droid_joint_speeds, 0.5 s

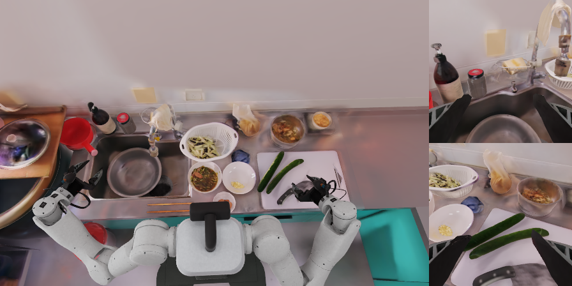R joints -132 -63 167 -128 15 48 81, 255 -413 450, 75 29 -60, 36 -93 0, 82. L joints 109 -48 -150 -85 -23 22 -80, 358 520 457, 86 -43 -27, -45 -89 -1, 82. Camera -96 -3 1537, 45 -2 -89, -4 -100 1

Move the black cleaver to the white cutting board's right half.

[-0.20, -0.04, -0.09, -0.21, 0.31, 0.39, -0.70, 0.08, 0.00, 0.00, 0.00, 0.00, 0.00, 0.00, 0.00, 0.00]
